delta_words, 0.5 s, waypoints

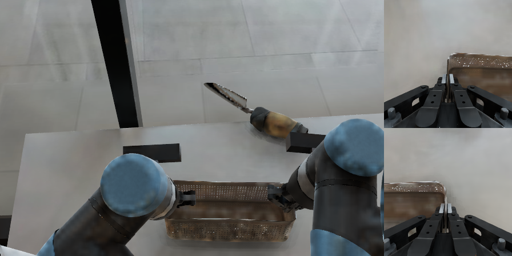R 188 674 370, -8 97 24, 99 9 -4, 3. L -50 671 374, 7 91 41, 100 -8 0, 3. Camera 746, 0 77 64, 100 0 0

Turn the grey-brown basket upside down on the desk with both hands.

R up 19 away 2 tipnear 35 cw 3 tipleft 2 close 3 L up 18 away 16 tipnear 35 cw 3 tipleft 1 close 3
